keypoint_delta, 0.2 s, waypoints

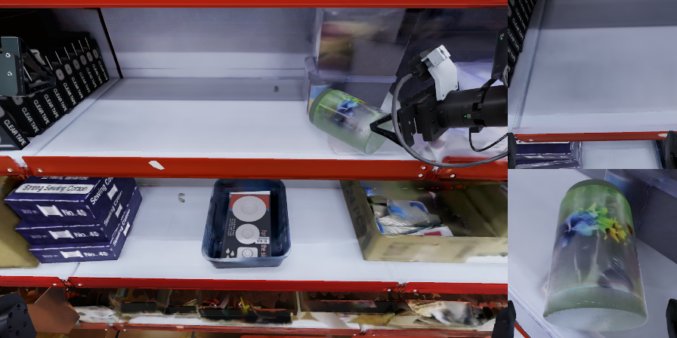R 266 227 435, -49 47 74, 78 -14 61, 98. L -344 126 354, 2 54 84, 100 1 -3, 98. Camera 332, 0 64 77, 100 0 0

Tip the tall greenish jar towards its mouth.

R498511507500501501501501500
